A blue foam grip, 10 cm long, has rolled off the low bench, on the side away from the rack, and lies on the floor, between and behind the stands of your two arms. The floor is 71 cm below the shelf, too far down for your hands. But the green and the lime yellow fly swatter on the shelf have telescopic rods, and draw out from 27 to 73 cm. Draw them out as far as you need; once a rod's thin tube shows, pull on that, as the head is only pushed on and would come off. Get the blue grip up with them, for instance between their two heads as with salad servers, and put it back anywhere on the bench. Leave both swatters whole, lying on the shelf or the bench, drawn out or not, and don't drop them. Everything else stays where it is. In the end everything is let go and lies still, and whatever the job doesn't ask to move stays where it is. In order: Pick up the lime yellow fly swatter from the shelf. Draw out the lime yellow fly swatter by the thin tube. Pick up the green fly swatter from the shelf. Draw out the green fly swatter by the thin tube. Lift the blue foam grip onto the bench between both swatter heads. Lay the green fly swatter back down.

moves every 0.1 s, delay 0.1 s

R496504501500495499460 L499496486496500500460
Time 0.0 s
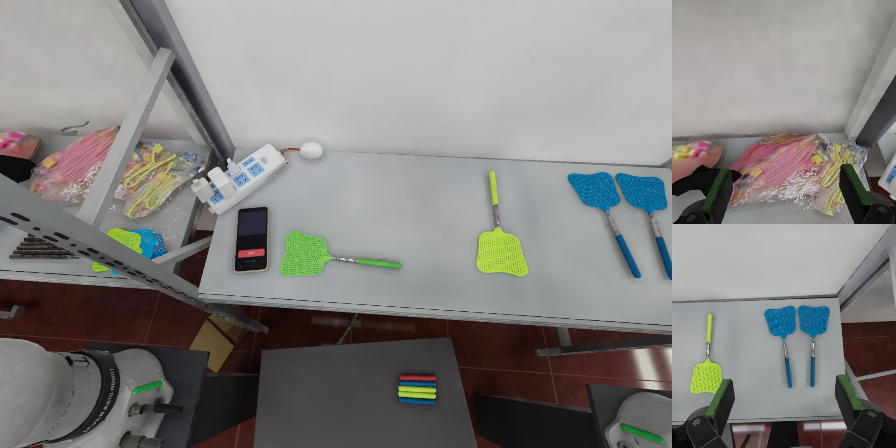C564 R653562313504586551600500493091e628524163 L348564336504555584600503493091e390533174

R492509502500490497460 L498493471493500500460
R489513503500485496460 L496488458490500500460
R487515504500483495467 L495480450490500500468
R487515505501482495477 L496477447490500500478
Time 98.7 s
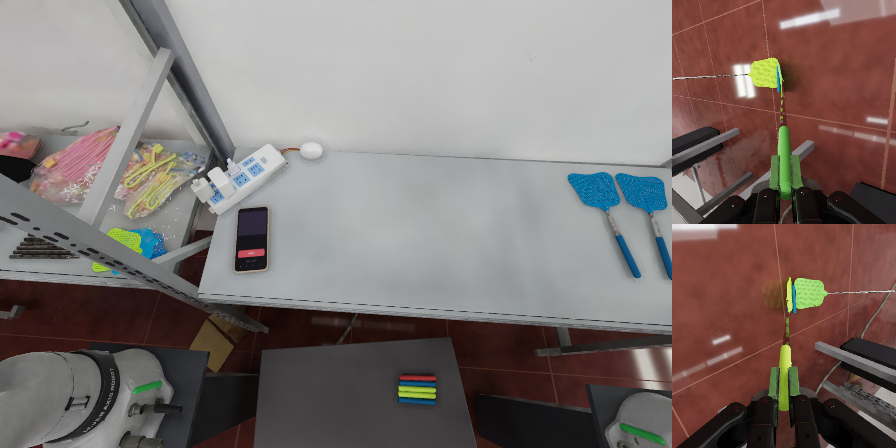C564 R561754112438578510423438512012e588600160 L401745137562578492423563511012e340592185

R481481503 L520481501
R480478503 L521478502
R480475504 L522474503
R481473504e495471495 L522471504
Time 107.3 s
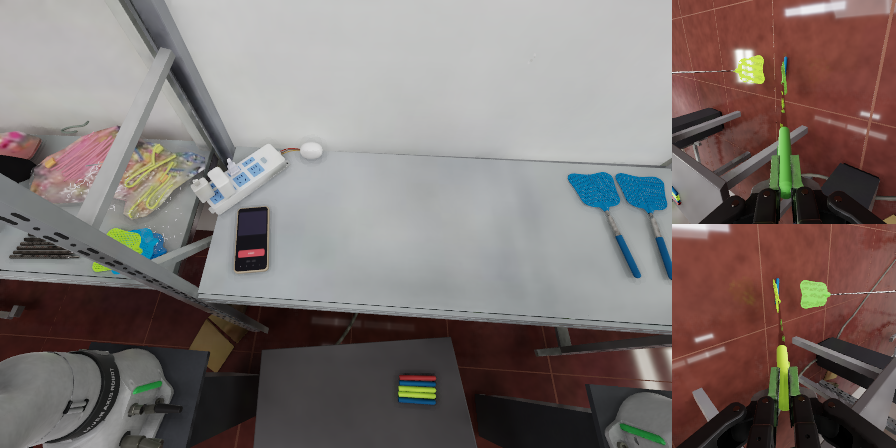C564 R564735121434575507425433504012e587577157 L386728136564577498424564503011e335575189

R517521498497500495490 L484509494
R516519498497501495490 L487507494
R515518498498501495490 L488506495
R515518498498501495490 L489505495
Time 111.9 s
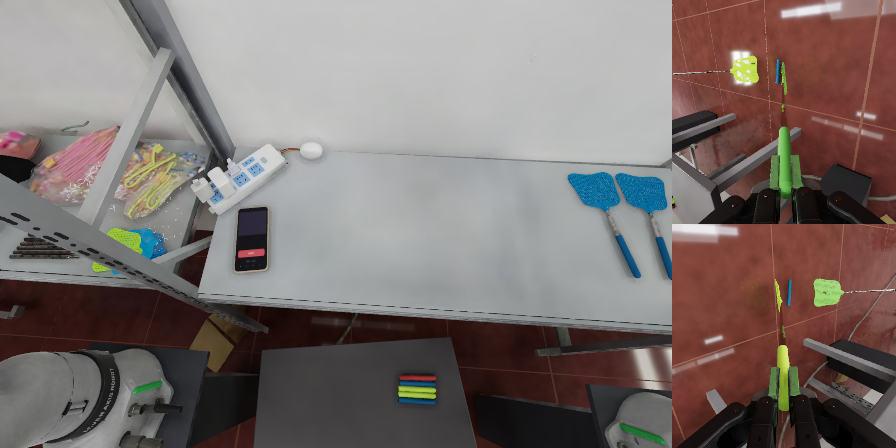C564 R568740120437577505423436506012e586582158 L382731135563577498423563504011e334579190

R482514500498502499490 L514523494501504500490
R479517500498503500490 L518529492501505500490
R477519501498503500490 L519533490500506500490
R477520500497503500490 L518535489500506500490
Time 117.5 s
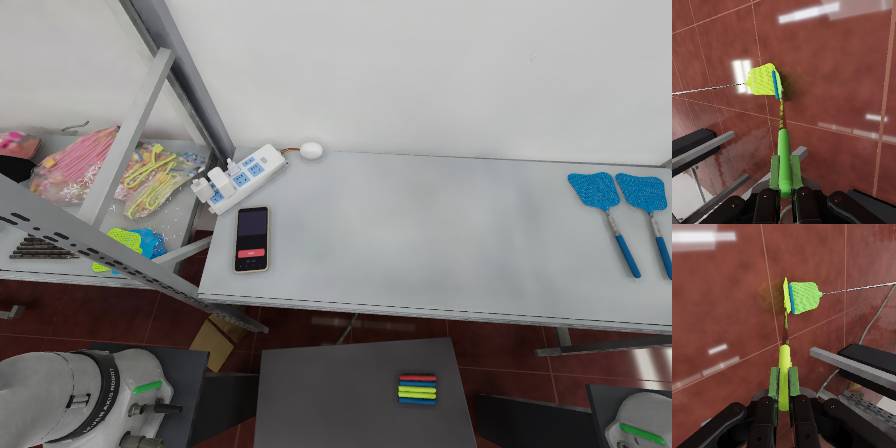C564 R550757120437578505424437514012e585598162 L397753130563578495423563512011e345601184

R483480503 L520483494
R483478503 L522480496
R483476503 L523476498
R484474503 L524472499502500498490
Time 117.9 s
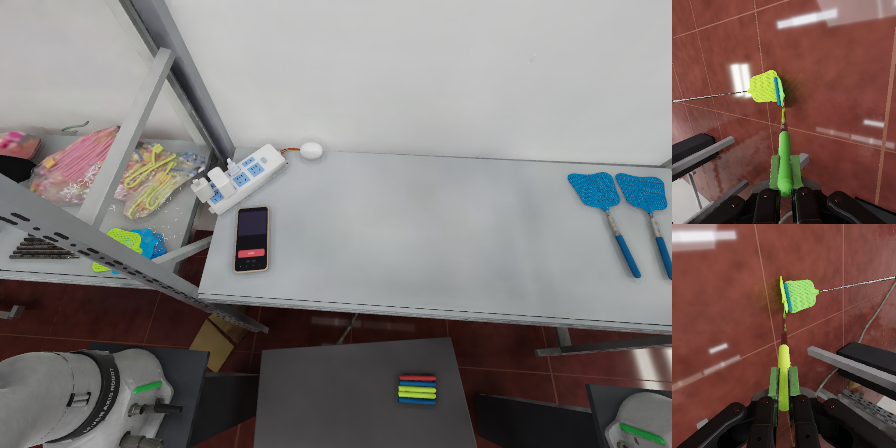C564 R546754121438578505423438515012e583596163 L401752126562578493422562511011e346600182

R484473503 L525468500503500498490
R484471503 L525466502503500498490
R484471502 L529462503503500498490
R484470502501497502490 L533458505504500498490
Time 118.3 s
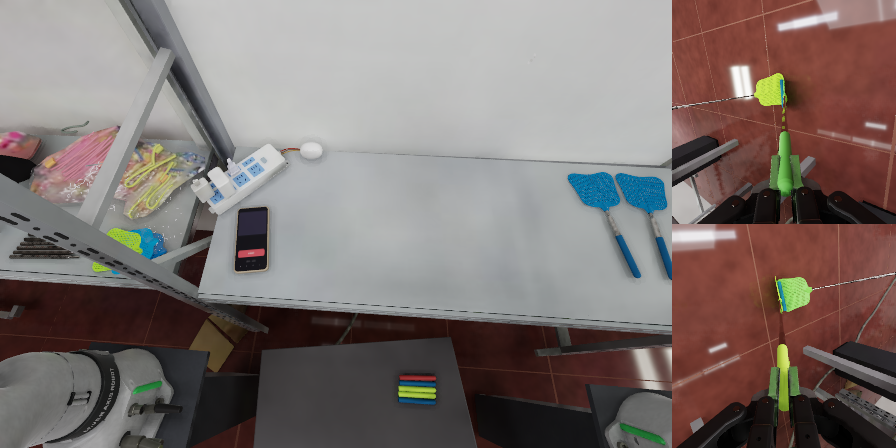C564 R542750122438579506423438515012e580592164 L406748124561579492422562511011e348597180

R487462501501497502490 L528450507504500498490
R490454501501498502490 L521444509504499497490
R491446501 L515438510504499497490
R492441502501498502490 L512435512504499497490
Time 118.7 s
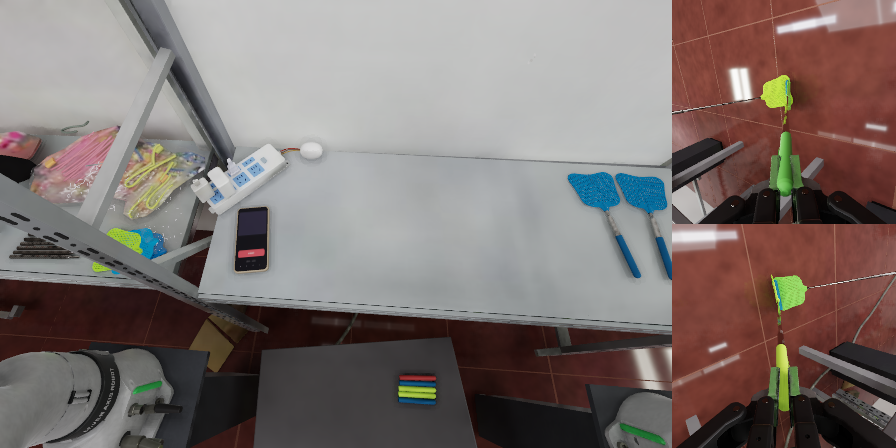C564 R540743122439579505422439515012e579585164 L411740122560580491421561510012e349591178

R493439503 L511434514505499497490
R493438504 L511434517505500497490
R494439505 L511435519505500497490
R495439505501499502490 L512436520505500497490
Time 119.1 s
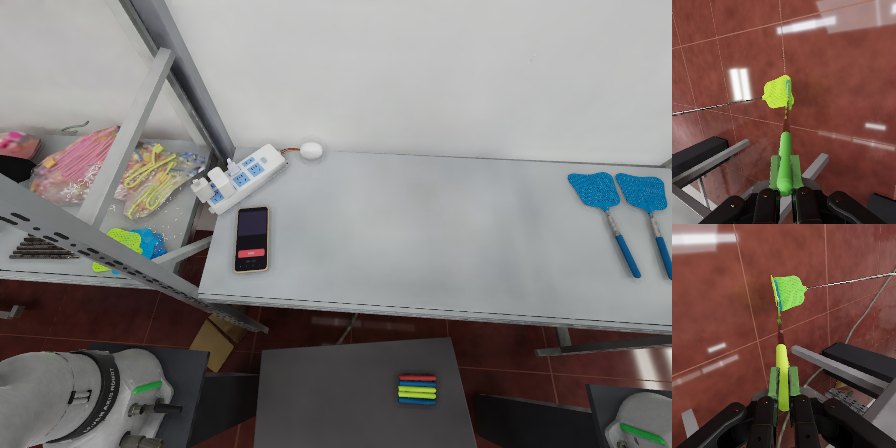C564 R538731121440580504422440515012e577574165 L412727120559580491421560511012e348579177

R496452505 L511449520505499497490
R497464505 L510461521505499496490
R498475505 L509473521505499496490
R498482504 L509480521505500496490
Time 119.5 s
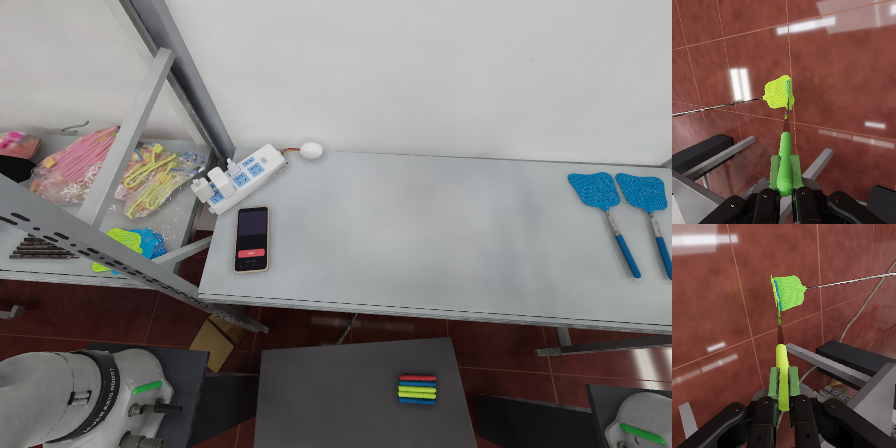C564 R538723122440580504421440514012e577566166 L413718120559581492420559510012e347571178

R498485502 L508483519505500496490
R498486501 L508484518504500496490
R498486500 L508484517504500496490
R497486499 L508484516504500496490
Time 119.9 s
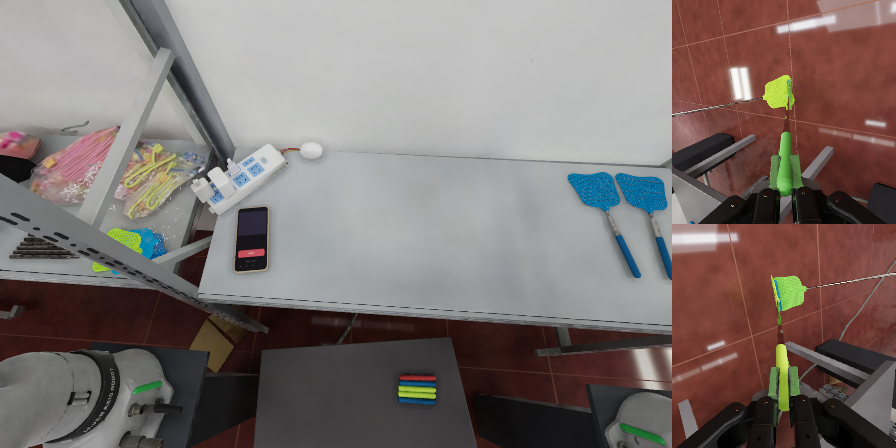C564 R538722123440580504421440514012e577564166 L413718121559580492420560511012e347571178

R497487499 L508484516504500496490
R497488499 L508484515504500496490
R497488499 L508484515504500496490
R497488499 L508484515504500496490
R497488499 L508484515504500496490
R496489498 L508484515504500496490
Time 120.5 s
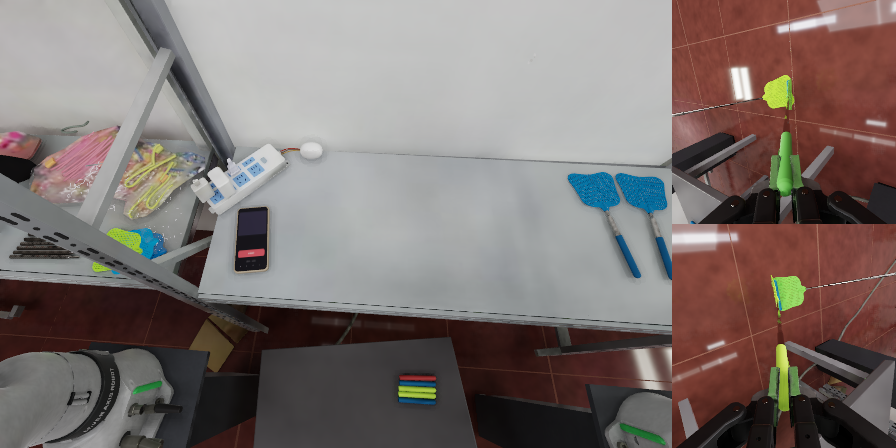C564 R538721123440580504421440514012e577563166 L413718121559580492421560511012e346570178

R496491498 L507485515504499497490
R496494498 L507487513503499497490
R496497498 L507491510503498498490
R497498498 L507494508502498498490
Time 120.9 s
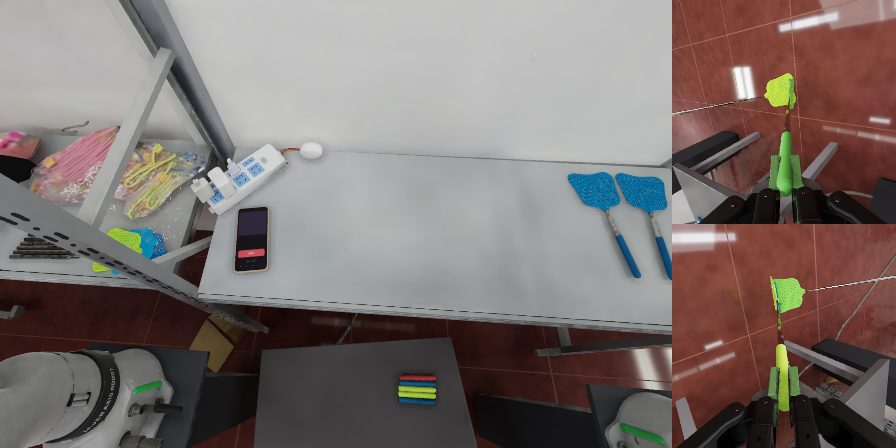C564 R538719123439579505422439514012e578562167 L413715123560580492421560512012e345568179

R497499498 L507496507502498498490
R498500497 L507497506502499498490
R498500497 L506498505502499498490
R498500497 L506498505502499498490
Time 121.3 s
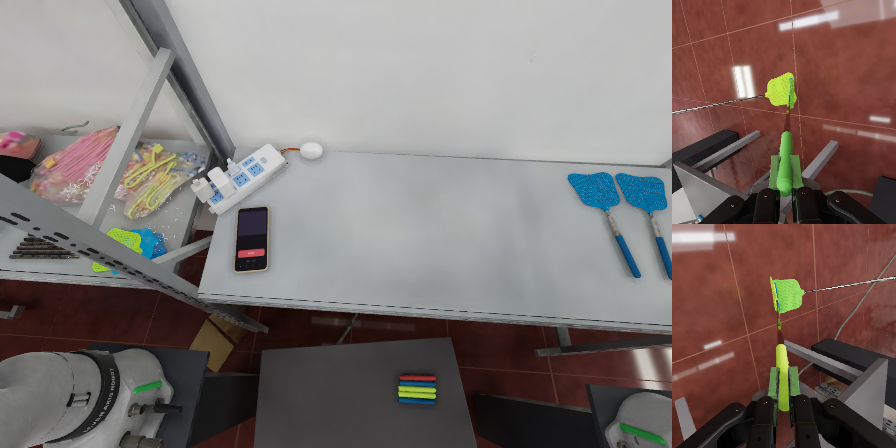C564 R538719123439579505422439513012e578561167 L413715124560580493421561513012e345568180

R497500497 L505498505502499498490
R498500497 L505498505502499498490
R498500497 L505498504502498498490
R498500497 L505498504502498498490
R498500497 L505498504502498498490
R498500497 L505498504
R498500498 L505498504
R498500498 L505499504
R498501498 L504500503
R498501498 L503500502
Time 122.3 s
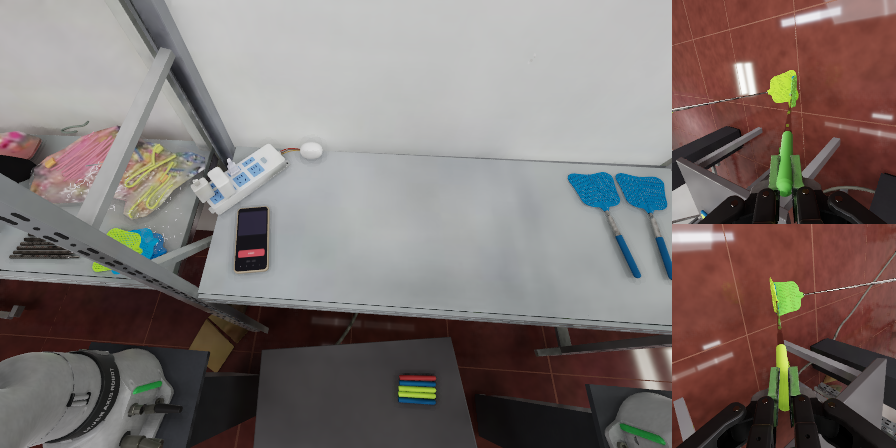C564 R538719123439579505422439513012e578561167 L414714125561579495422561512012e345567180

R498501498 L502501501
R498501498 L502501501
R498501498 L502501501
R498501498
R498501498
R498501498
R498501498
R499501498
R499501498
R499501498
R499501498
R499501499
R499501499
hold
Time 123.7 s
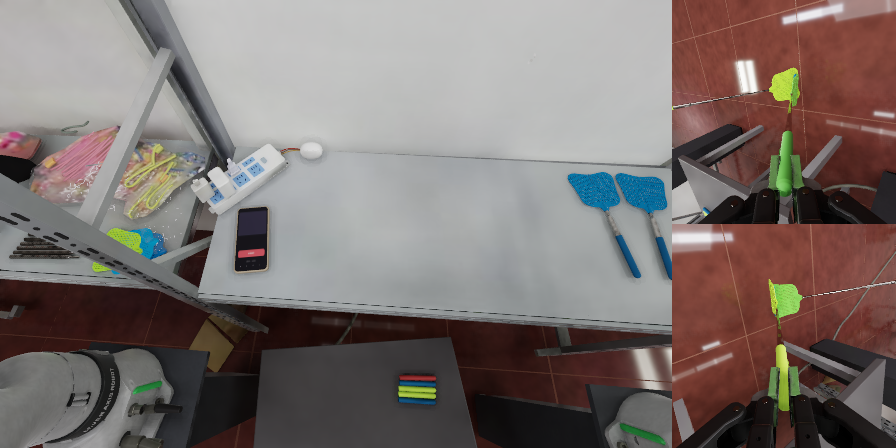C564 R537718122438578504423438514012e578561167 L415714125562578495422562513013e346567180

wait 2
R499496500 L501495499
R499490501500500499490 L503489499
R499481501 L506480499500501501490
R499473502501500498490 L509472500
R499464503 L512463501500500502490
R501457506501501496490 L513457502501500503490
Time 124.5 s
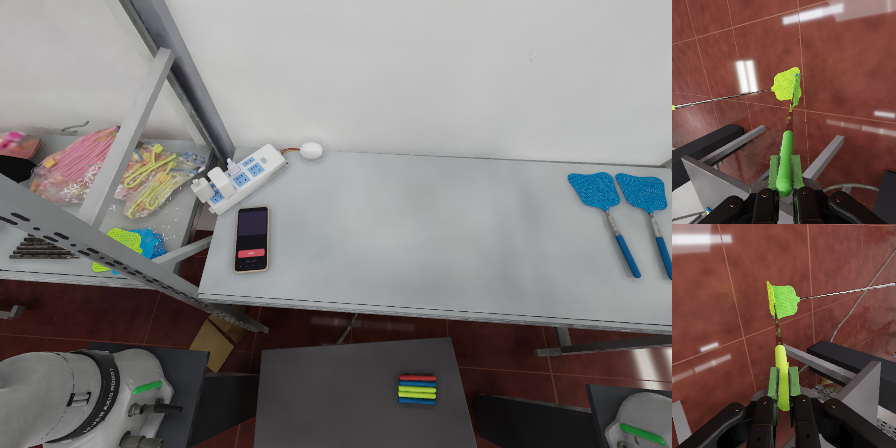C564 R536715121438578504423438513013e578558167 L417709124562579495422562513013e347563179

R503452508502501496490 L514454503501500503490
R504450510502501496490 L514452504502501503490
R504449511502501495490 L514451505502501503490
R505449512502501495490 L514451505502501503490
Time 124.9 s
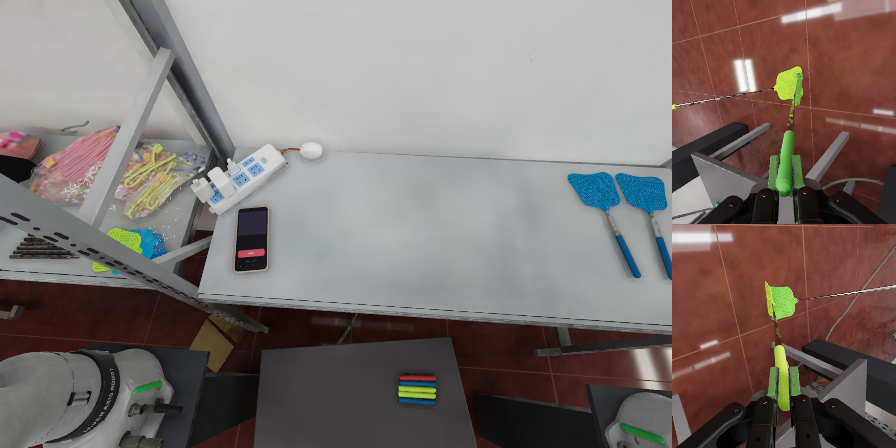C564 R535703120439579505422439512013e580549169 L422698123560580497421560513013e351553180

R505449513503501495490 L513452505503501503490
R505450513503501496490 L513452504503501502490
R506450512503500496490 L512453503503501502490
R506451511503500496490 L512453502503501502490
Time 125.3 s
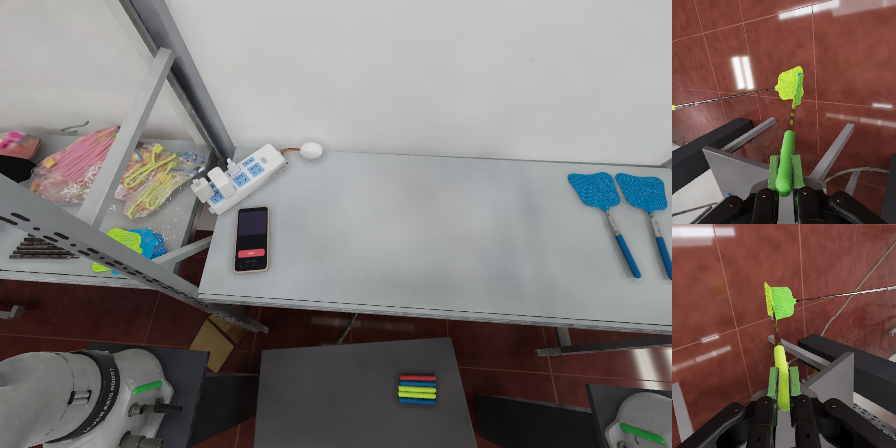C564 R535691120441580507421440511013e582539173 L426685123559581499420558514014e356541182

R507451511503500496490 L512455502503501502490
R507452510503500496490 L512456502503502502490
R507454510503500496490e510464527 L512457501503502502490
R507455509503500496490e510466527 L512458501503502502490
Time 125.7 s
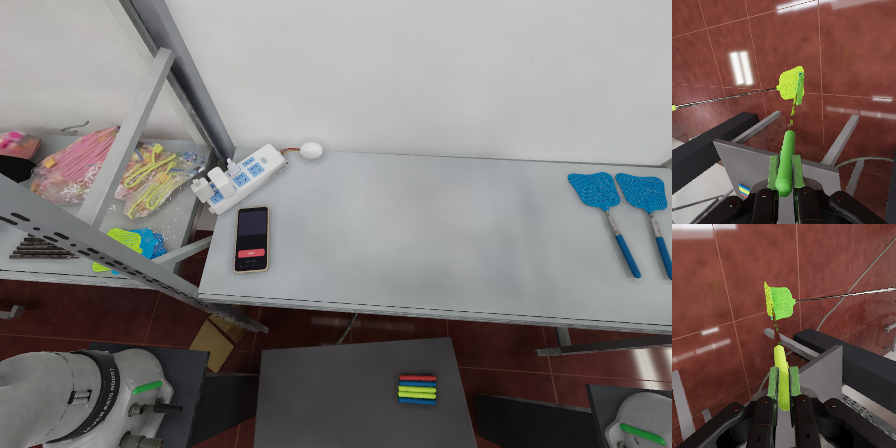C564 R536679119442581510419442509013e585530178 L430673122558582502419557516014e361531185

R507456509503501497490 L511460500503502502490
R507457509503501497490 L510461500503502502490e516471519
R508458509503500497490 L510463499503502502490e515473518
R508459508503500497490 L509464499503502502490
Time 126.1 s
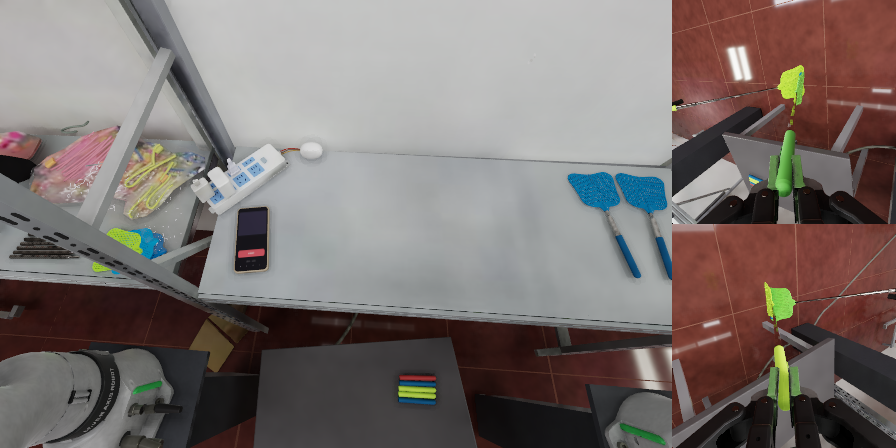C564 R536668119444582513418443508013e588524182 L434662122557582505418555518014e366523190

R508459508503500497490 L508464498503502502490
R508459507503500498490 L507464497503502501490
R509459506503500498490 L507464495503502501490
R510459506504499498490 L507464493503502501490
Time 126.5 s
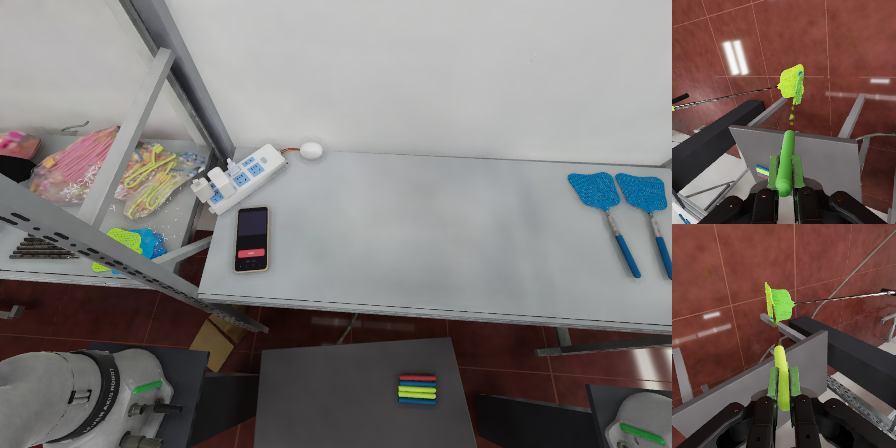C564 R537658119445582516417444506013e592518186 L438653123555583510417553519014e371517194

R510460506504499497490 L509464491503503500490
R510460507504499497490 L510463490502503500490
R510460508504499497490 L510462489503503500490
R511460508504500497490 L511462489503503500490
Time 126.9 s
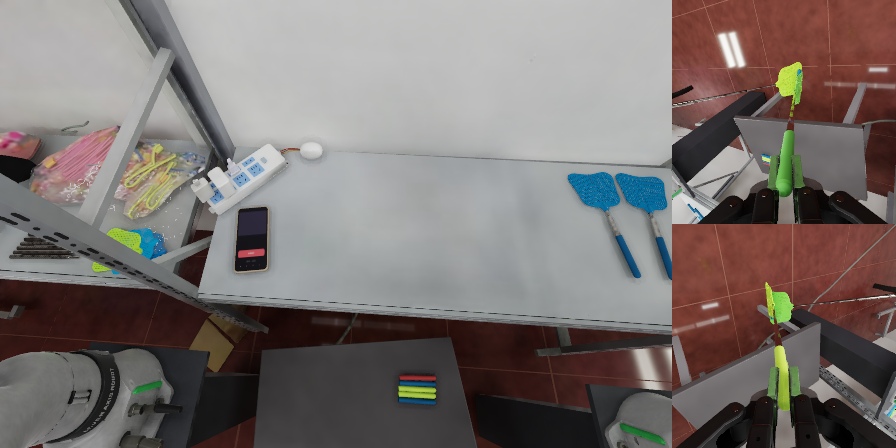C564 R538648119447582520417445504013e597513189 L442643123554583515416550521014e375513197

R511460508505500498490 L512461488503503500490
R512460508505499497490 L513462488503504499490
R512461508506499497490 L514462488504504499490e507493509
R511462509506499497490 L516463488504504499490e505494507
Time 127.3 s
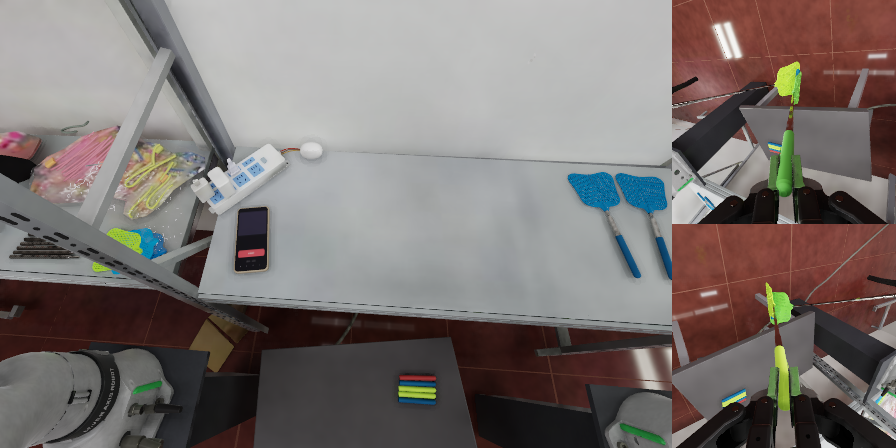C564 R541637120448582526416446501013e602509191 L446634123553582520416548524013e379510200

R511463510507500498490 L517464489505504499490
R511465510507500498490 L517465489505503499490
R512467512508499498490 L518468491506503499490
R512470514509499497490 L520471493506503499490
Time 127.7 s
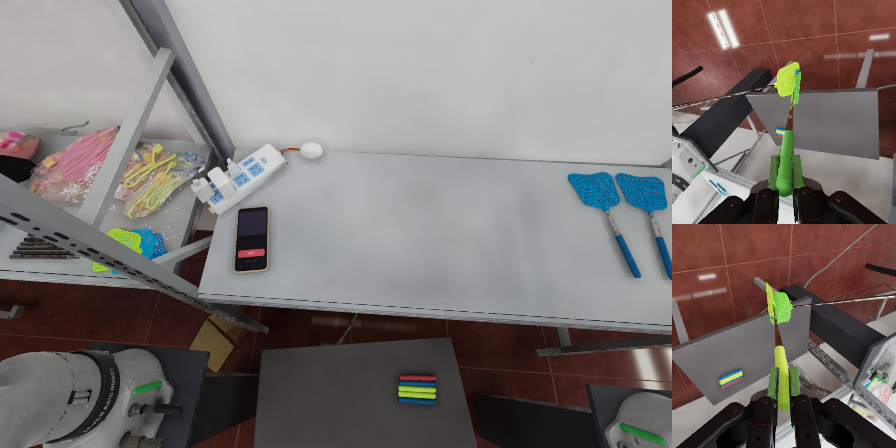C564 R544628122450580533415448497013e607506194 L451624125552581528416545529013e381508202

R515476521510499497490 L524479500508503499490
R518482526511500497490 L527485506509503499490
R519494533512500498490 L529497513509503499490
R520503538511499498490 L529506517509503498490
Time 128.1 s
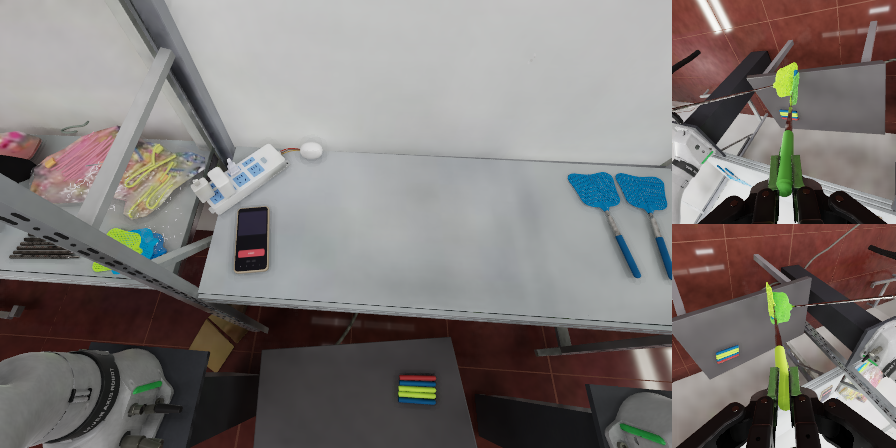C564 R548622127452577542413451492013e609505195 L458620130551578537415540533013e383508201

R515506531508499498490 L522508509506503497490
R513510531506499498490 L519514508504504496490
R511511528504499498490 L515516506503505496490
R510511526503499499490 L514516504502505496490
